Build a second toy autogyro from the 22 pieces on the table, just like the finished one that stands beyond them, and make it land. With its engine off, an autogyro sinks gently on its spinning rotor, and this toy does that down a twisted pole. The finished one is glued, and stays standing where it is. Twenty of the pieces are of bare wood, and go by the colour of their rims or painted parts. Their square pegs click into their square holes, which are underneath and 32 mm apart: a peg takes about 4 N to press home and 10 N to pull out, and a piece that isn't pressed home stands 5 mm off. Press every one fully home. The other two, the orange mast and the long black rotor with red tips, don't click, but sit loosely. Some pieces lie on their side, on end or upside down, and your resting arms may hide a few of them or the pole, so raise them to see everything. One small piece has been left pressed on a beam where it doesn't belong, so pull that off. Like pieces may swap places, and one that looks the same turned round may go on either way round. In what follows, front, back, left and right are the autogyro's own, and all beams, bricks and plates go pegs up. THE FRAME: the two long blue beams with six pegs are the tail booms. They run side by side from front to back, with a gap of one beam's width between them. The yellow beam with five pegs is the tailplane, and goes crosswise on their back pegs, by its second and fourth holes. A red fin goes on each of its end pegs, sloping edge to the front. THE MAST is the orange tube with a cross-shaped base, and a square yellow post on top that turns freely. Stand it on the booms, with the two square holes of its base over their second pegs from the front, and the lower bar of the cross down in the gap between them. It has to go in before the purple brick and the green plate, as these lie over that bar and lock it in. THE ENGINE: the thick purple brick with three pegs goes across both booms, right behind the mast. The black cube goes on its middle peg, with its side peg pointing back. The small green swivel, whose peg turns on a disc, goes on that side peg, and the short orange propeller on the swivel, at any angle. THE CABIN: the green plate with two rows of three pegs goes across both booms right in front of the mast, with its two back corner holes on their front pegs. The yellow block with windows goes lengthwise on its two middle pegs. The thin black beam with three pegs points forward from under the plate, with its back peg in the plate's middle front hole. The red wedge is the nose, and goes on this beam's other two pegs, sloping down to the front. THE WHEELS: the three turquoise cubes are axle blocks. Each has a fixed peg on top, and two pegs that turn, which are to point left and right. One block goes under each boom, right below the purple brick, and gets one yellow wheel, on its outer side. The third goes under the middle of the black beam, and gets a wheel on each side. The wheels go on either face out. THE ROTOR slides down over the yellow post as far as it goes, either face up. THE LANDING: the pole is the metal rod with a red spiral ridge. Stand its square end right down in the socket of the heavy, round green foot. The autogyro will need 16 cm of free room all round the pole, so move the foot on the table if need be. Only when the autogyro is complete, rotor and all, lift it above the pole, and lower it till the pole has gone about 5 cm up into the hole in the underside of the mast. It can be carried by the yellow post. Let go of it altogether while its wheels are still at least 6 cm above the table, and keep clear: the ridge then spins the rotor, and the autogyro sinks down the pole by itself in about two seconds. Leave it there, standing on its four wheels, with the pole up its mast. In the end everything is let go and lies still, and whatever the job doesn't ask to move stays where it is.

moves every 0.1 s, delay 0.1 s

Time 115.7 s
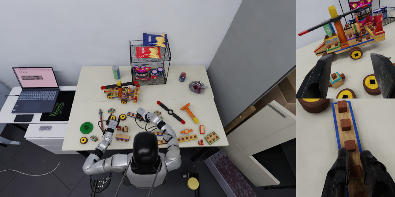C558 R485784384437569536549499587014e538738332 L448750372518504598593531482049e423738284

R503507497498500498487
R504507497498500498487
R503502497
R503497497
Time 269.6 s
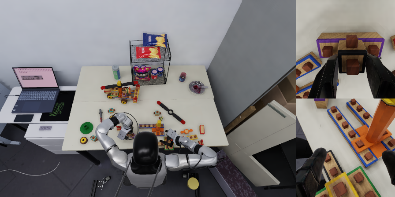C558 R531768339427557539547500588070e584711293 L470777349499600502412499548037e440713328

L503497502
L502497502
L502497503
L502497502
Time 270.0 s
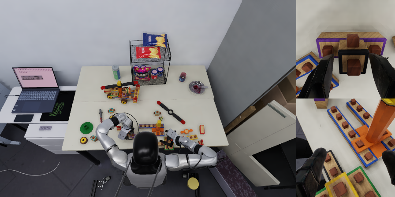C558 R531768339427557539547500588070e584711293 L470777349500600502412499548045e440713328

L501488502
L501478500
L501471501501495495500
L500470502501491491500
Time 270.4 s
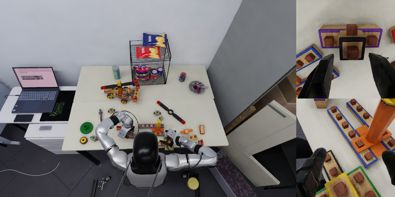C558 R531768339427557539547500588070e584711293 L471772350501600504412499548045e440710328

L501475503501487487500
L504478504502486484500
L504482504502485483500
L505483505502485482500
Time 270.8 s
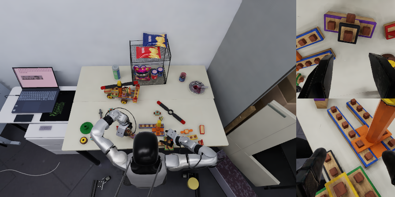C558 R531768339427557539547500588070e584711293 L470763352514599509406510533045e435706323

L505486504500485482500
L505487504499484482500
L505488503498484482500
L504489503498484482500
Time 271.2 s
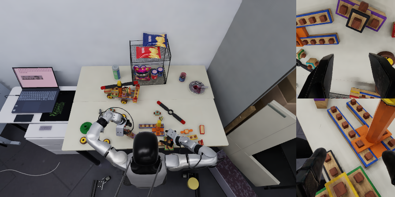C558 R531768339427557539547500588070e584711293 L470758354531594515405529515045e430706317

L504490502498485482500
L504490503497485482500
L505490502497485481500
L504490502496485481500
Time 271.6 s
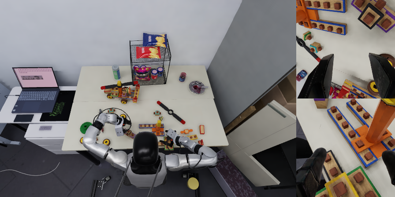C558 R531768339427557539547500588070e584711293 L470755355546587520412547497045e426706312

L503491502496485481500
L504492502495486481500
L503493502494485481500
L502494501494485481500
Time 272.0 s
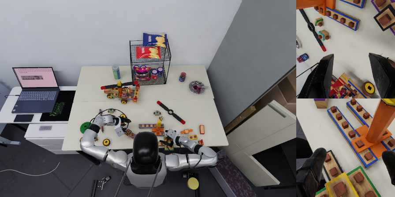C558 R531768339427557539547500588070e584711293 L471752356559576526426564480045e424707307

L502495501493485481500
L502495501493486481500
L502495501493486481500
L500496501492486481500
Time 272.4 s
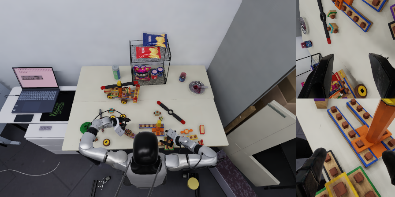C558 R531768339427557539547500588070e584711293 L471750357569564533446576464045e423708304

L500496500492486481500
L500497500492485481500
L500497500491485482500
L500498500491486482500
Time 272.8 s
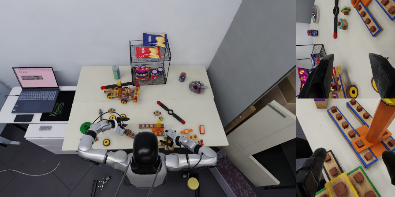C558 R531768339427557539547500588070e584711293 L471749357575552540470582451045e422708301

L499498500491486482500
L498500499490486482500
L498500499490485482500
L498501499490485482500
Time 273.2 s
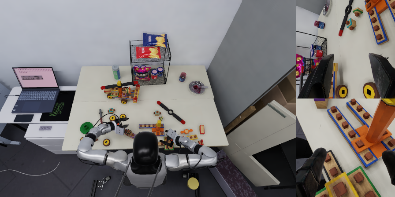C558 R531768339427557539547500588070e584711293 L471748357578541548495580440045e421709299

L498502498489485482500
L498503497489485482500
L497504497488485483500
L497506496488485483500
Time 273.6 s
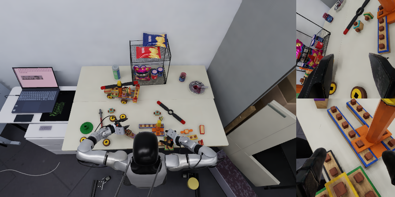C558 R531768339427557539547500588070e584711293 L471748357576530557522571433045e421709297

L497507496487485484500
L496508495487485484500
L496508495487485484500
L496510494487485484500
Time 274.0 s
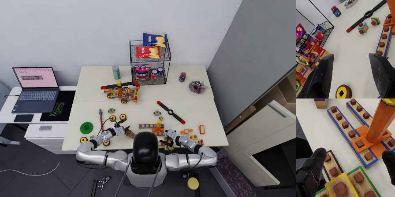C558 R531768339427557539547500588070e584711293 L471750356571524566546556431045e421710296

L497510493486485485500
L498511492485485485500
L498513490485485486500
L496516490484485488500
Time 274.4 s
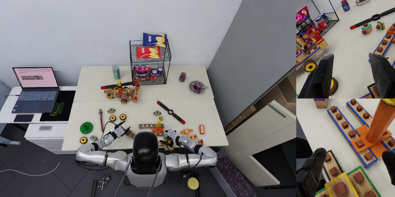C558 R531768339427557539547500588070e584711293 L470752355562522575566537434045e420711296

L497518488483485489500
L498519487481485490500
L498522484480487493500
L498522483480489495500
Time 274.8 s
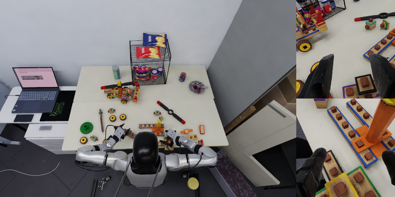C558 R531768339427557539547500588070e584711293 L469756352552528581580517443045e420711295

L498519485484492497500
L499517486487494499500
L499516487489496500500
L499515488489497500500
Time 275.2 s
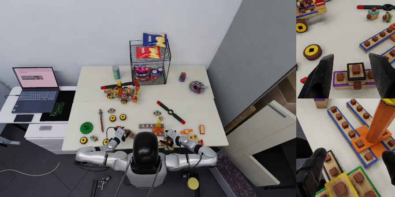C558 R531768339427557539547500588070e584711293 L468761349545539580586506449045e420711295

L499513488490498500500
L499512488490498500500
L500511488491498500500
L500511489492499500500
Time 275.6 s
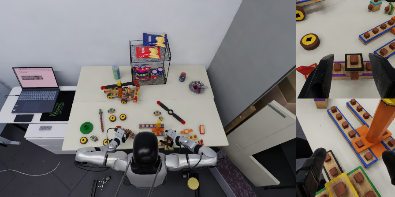C558 R531768339427557539547500588070e584711293 L467764347542546578587503451045e420711294

L500508491494499500500
L501506493496500500500
L501504493497500499500
L501504494497500499500
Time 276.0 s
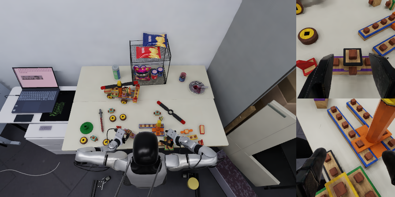C558 R531768339427557539547500588070e584711293 L467766346542550576587501452045e420711294

L501503494
L501503494
L501503495
L500503496
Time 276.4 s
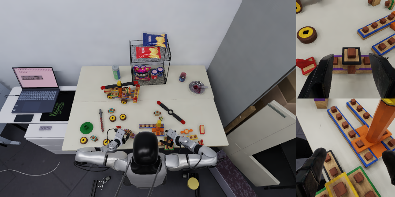C558 R531768339427557539547500588070e584711293 L467766345542550576588500452045e420710294

L500501498
hold
hold
hold
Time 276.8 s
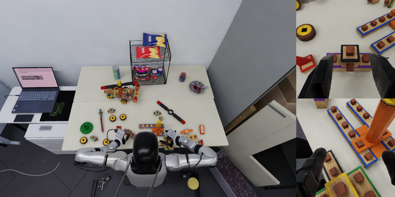C558 R531768339427557539547500588070e584711293 L468766345542551575588499452045e420711294

hold
L502505503
L503510506
L504515510
L503517513
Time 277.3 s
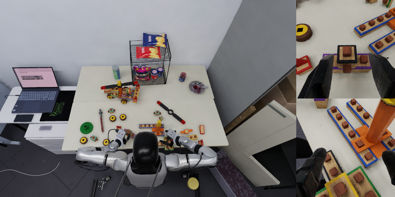C558 R531768339427557539547500588070e584711293 L469768345543551574587498450045e420713296

L503516514
L501514513
L500509510
L500505508
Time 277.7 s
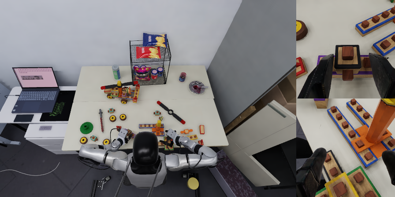C558 R531768339427557539547500588070e584711293 L471774349543552574587498450045e421718301

L499502506
L500501504
L500500503
L500499503
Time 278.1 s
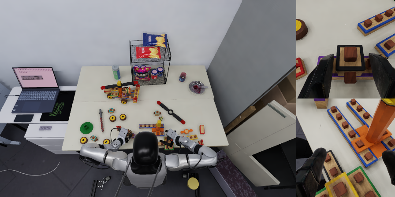C558 R531768339427557539547500588070e584711293 L471775350542552574587499451045e421720302

L500499503501500500460
L500499503501500500460
L500499502501500500468
L500499502501500500470
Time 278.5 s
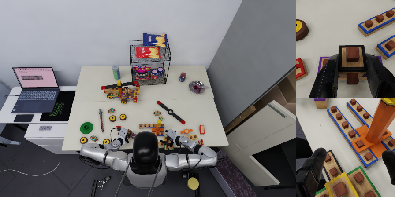C558 R531768339427557539547500588070e584711293 L471775350542552575587499451031e421720303

L500499501500500500470
L500499501500500500470
L500490500
L500481500
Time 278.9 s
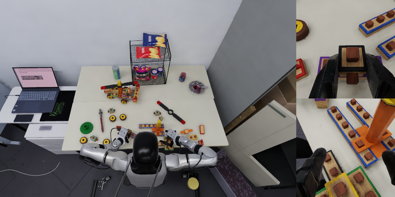C558 R531768339427557539547500588070e584711293 L471775350542552575587499452031e421719302

L512472502500508500490
L523469503500515499490
L530472503499519500490
L530477503498520500490
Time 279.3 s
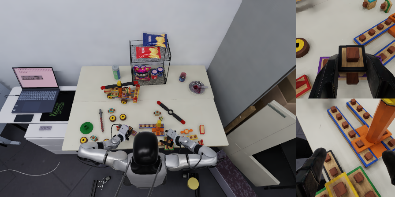C558 R531768339427557539547500588070e584711293 L475765353549550571582501443031e421713301

L530481504498521500490
L529483505499521500490
L528485507499520501490
L527486508500520501490
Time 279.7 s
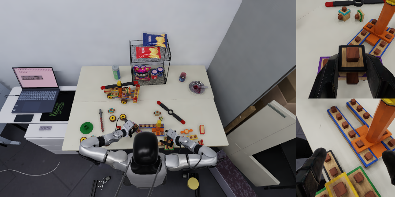C558 R531768339427557539547500588070e584711293 L486758354566551555564500423031e423711305

L527488508500520500490
L526489509501519500490
L526490511501519500490
L526491512501519500490e516508525
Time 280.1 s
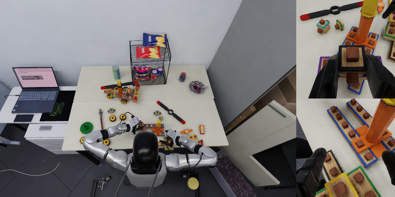C558 R531768339427557539547500588070e584711293 L496755355578552535541499409031e427711313

L524493513502518500490e517510524
L520494513503515500490
L516494512503512500490
L512496511503509500490
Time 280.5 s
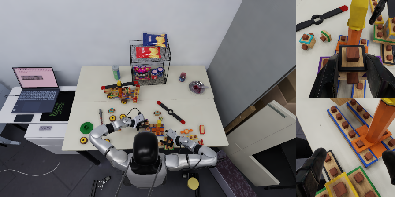C558 R531768339427557539547500588070e584711293 L505755357584552516520497402031e432714322

L510496510503507499490
L508496509504505499490
L508496508504504499490
L507497507503504499490
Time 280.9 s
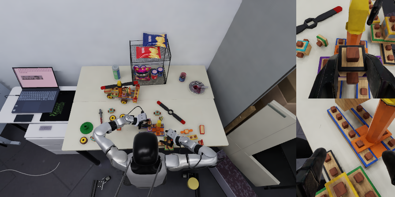C558 R531768339427557539547500588070e584711293 L509757358585552508511498401031e436716325

L507498507502505499490
L507498507502504499490
L504497506502502499490
L502495505
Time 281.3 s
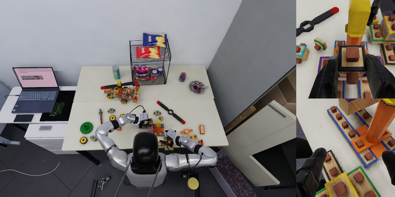C558 R531768339427557539547500588070e584711293 L511758359585552503505498400031e439717328

L501495505
L501494505
L501494504
L502494503
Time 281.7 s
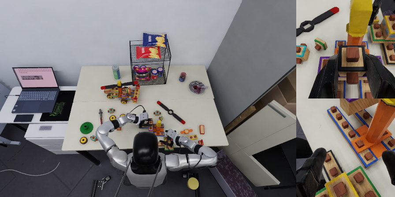C558 R531768339427557539547500588070e584711293 L511758359585552503505498400031e439718328

L502494503
L501495503
L501496502
L501497502
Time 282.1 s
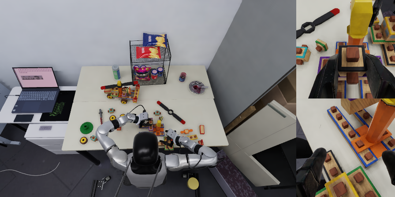C558 R531768339427557539547500588070e584711293 L511757360586552504505499400031e439718328

hold
hold
hold
hold
